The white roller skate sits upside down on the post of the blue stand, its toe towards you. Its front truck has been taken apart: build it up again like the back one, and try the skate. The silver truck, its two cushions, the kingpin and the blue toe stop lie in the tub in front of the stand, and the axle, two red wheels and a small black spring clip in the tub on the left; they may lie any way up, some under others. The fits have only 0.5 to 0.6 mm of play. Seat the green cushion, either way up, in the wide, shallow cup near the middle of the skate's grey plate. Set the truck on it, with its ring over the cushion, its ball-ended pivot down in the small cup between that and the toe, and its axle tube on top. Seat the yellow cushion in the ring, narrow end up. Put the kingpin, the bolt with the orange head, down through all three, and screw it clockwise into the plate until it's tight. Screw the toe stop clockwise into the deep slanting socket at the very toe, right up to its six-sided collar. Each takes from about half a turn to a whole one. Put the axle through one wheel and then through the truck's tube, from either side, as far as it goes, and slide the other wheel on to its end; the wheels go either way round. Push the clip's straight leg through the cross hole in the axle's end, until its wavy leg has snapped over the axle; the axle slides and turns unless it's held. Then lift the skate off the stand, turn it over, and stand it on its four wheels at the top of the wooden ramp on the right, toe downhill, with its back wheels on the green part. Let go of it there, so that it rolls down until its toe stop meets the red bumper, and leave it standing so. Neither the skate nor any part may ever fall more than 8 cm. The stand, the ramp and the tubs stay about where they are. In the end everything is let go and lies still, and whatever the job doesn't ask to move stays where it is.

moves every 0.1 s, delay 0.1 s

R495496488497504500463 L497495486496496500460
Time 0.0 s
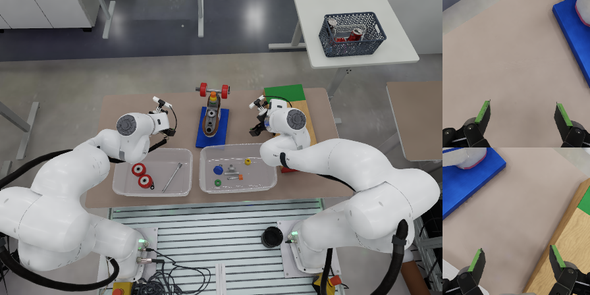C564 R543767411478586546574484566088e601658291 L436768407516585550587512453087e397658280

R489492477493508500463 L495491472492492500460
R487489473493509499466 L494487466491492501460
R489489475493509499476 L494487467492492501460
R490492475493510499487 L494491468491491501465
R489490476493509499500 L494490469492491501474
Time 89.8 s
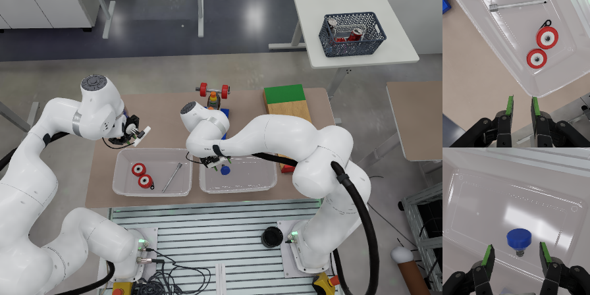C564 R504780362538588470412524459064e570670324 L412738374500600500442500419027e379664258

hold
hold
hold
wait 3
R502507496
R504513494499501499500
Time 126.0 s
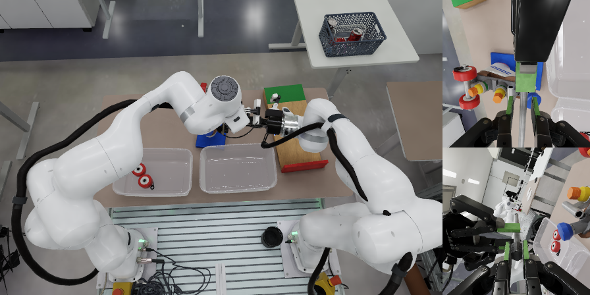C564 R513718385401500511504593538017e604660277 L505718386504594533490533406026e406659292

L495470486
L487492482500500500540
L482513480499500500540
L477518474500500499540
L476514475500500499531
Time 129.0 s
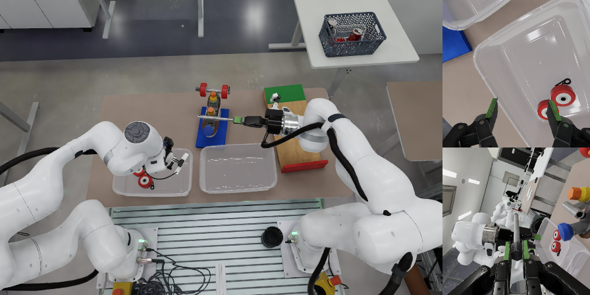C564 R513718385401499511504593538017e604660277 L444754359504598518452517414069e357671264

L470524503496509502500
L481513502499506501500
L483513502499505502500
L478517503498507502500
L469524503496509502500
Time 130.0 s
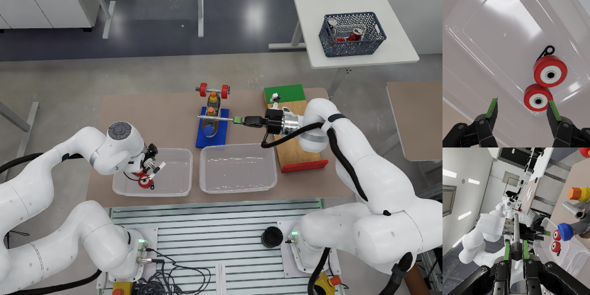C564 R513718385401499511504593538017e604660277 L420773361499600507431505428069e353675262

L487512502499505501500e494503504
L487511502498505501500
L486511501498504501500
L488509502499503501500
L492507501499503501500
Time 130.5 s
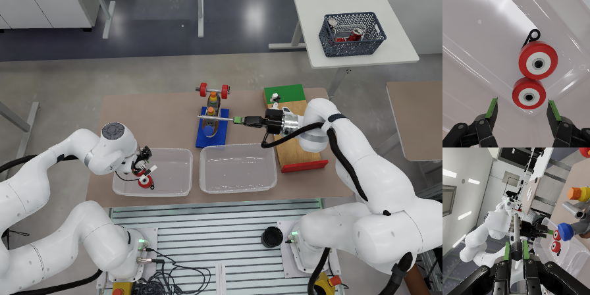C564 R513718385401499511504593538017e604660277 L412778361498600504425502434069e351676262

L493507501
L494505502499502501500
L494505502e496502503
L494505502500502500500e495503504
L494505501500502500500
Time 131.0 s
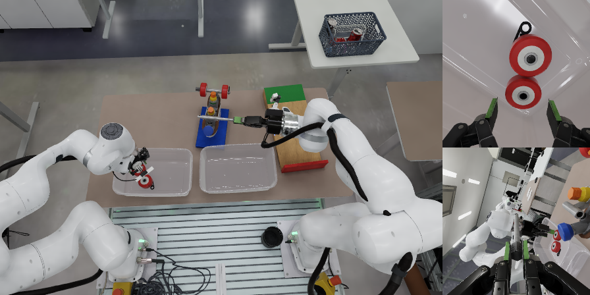C564 R513718385401499511504593538017e604660277 L409781362497600503423500437069e351675263

L497503500
L499502500
hold
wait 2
L501508501
L501515501500500499500
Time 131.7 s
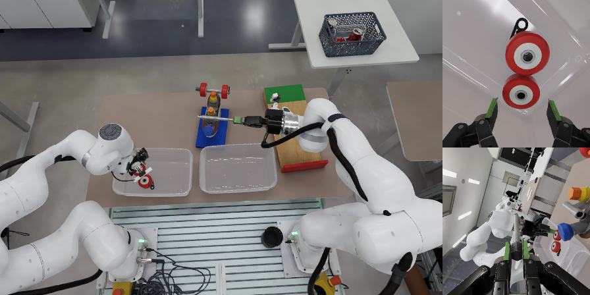C564 R513718385401499511504593538017e604660277 L408782362497600503422500438069e350676263

L502518501501500498500
L501509500
L500506500
L500506500
L500509500e497500508
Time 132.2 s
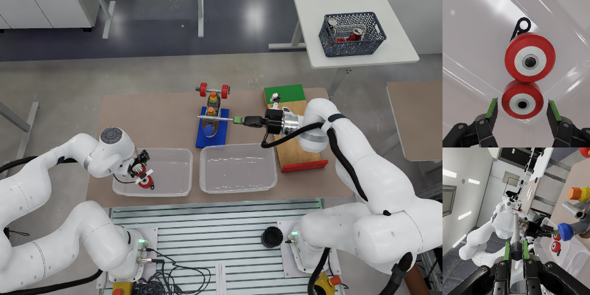C564 R513718385401499511504593538017e604660277 L408788362499600504422501438069e352674265

L500509501e497500508
L501508501
L501507501
L500506500
L501503500
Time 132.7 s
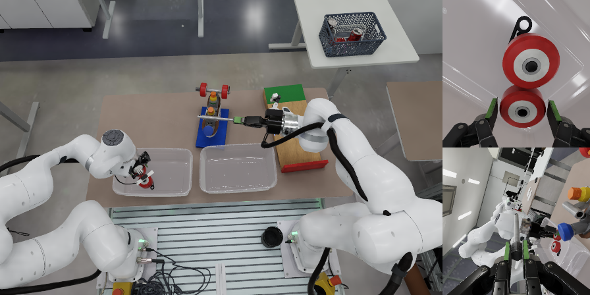C564 R513718385401499511504593538017e604660277 L408792362499600504422501438069e352673268

hold
L500500500500500500460
L500500500500500500460
L500500500500500500460e494504501
L500500500500500500460e494504501
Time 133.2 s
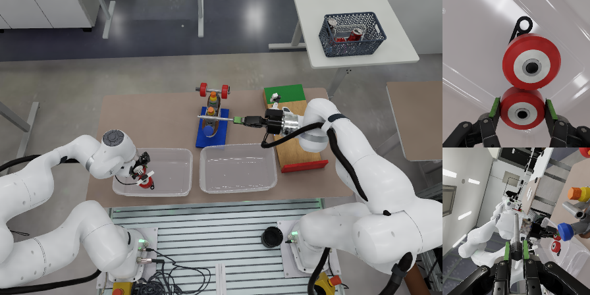C564 R513718385401499511504593538017e604660277 L408792362499600504422502438062e352673269

L500500500500500500460
L500500500500500500460
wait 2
L501479500
L501459501
L503442504
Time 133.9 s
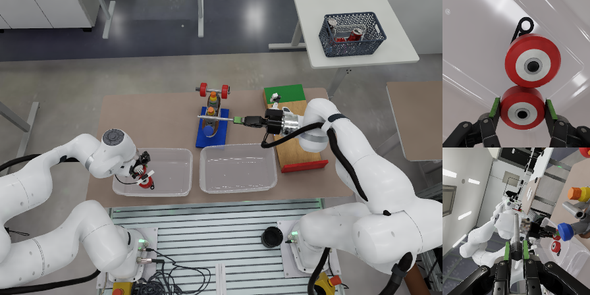C564 R513718385401499511504593538017e604660277 L409788363499600505422502438062e350675268

L505443505
L517447512
L524449517
L529457525e511483537
L532462528e518479539
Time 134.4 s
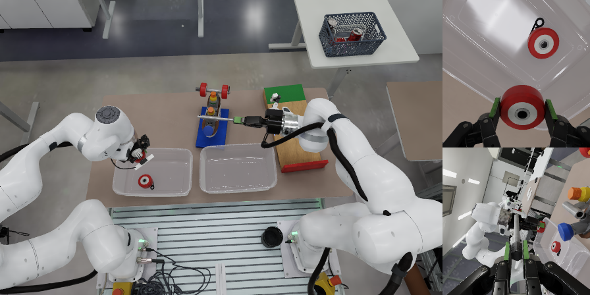C564 R513718385401499511504593538017e604660277 L415761369499600505422502438062e347677268

L536467531
L537469532
L531475528498499499490
L525479522
L521481519498500497490
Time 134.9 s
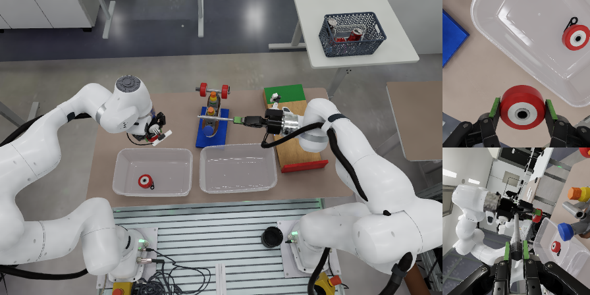C564 R513718385401499511504593538017e604660277 L432745384499600504422502437062e360667286

L514487513
L516487514497498495490
L519485517495497491490
L523481521494497489490
L523483520492496488490
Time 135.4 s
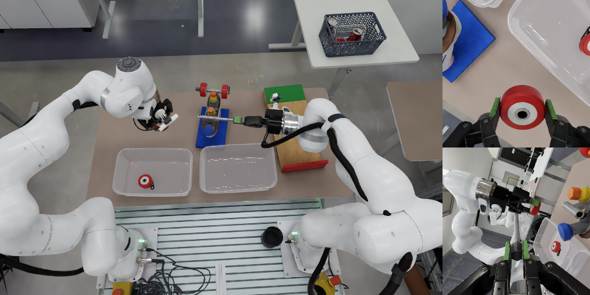C564 R513718385401499511504593538017e604660277 L442738393510600500425507435062e368664293

L524483517491495485490
L520483517491495483490
L519484515491495483490
L518487512491495484490
L517487513491495484490
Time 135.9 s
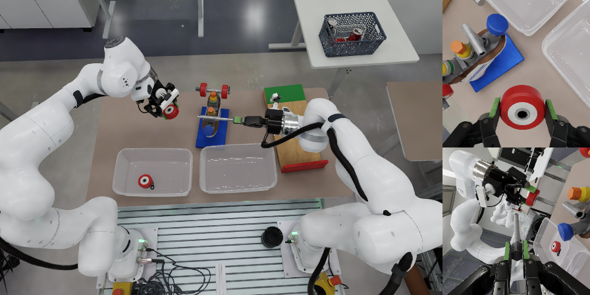C564 R513718385401499511504593538017e604660277 L452730402537592489435517426062e373664301

L516488509491495483490
L514489508491495483490
L513490504492494483490
L513490502492494483490e474514512
L512491499491495483490e470516510
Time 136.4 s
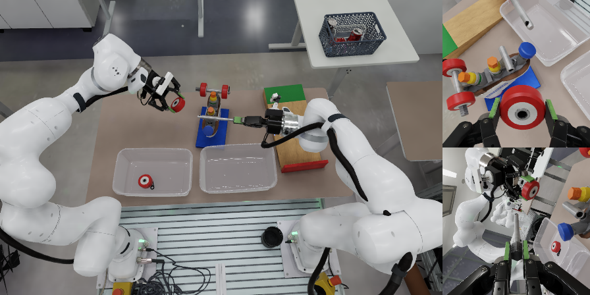C564 R513718385401499511504593538017e604660277 L460724406564575482450524417062e369666307

L511492497491495482490
L509493495491494483490
L509493492492494483490
L507494489492495483490
L506494488492494482490
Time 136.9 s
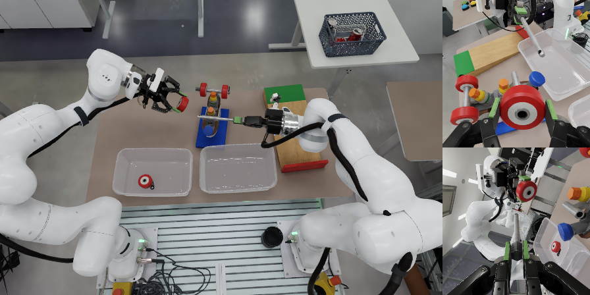C564 R513718385401499511504593538017e604660277 L465720404585548481466524409062e355674309

L504496484491494483490
L504496481492494483490
L503496480492495484490e465530494
L502497482493495485490e467531495
L501498486495497489490
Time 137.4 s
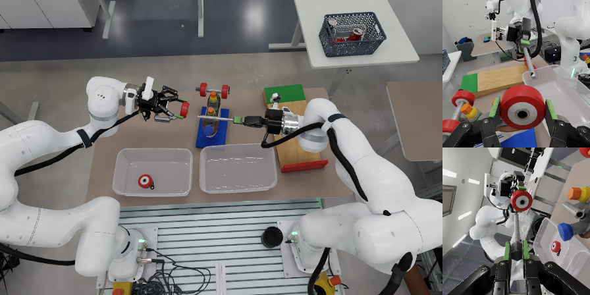C564 R513718385401499511504593538017e604660277 L468718395597518486482518403062e341684305

L504499491497498493490
L507497494498498495490
L508497494498498495490
L506499494498499495490
L505498495498499495490
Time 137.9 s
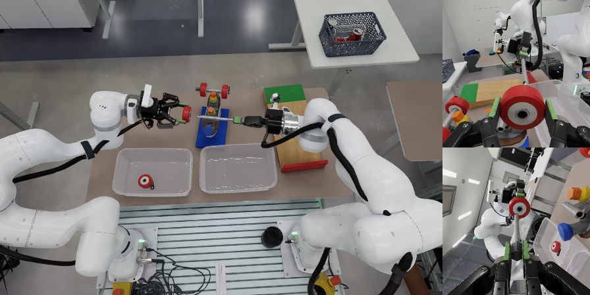C564 R513718385401499511504593538017e604660277 L470718391599507489488515402062e335691305

L505497496498499495490
L506499495498499496490
L503499497
hold
L500498500
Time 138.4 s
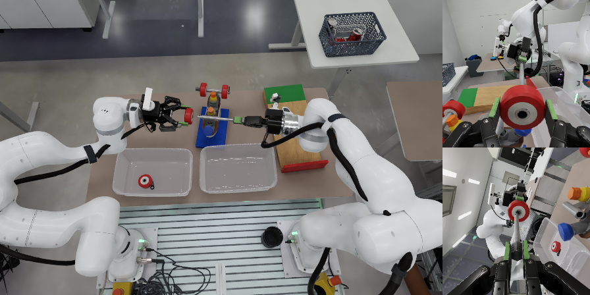C564 R513718385401499511504593538017e604660277 L472718389600501490490513401062e333694306

L500498500
hold
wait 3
L503499499
L506498499
L507498499
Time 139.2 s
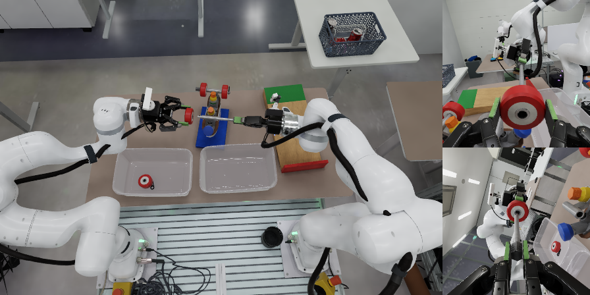C564 R513718385401499511504593538017e604660277 L473718389599501490490513401062e333695306

L506498500
L506498500
L506498500
L505499500
L504500500
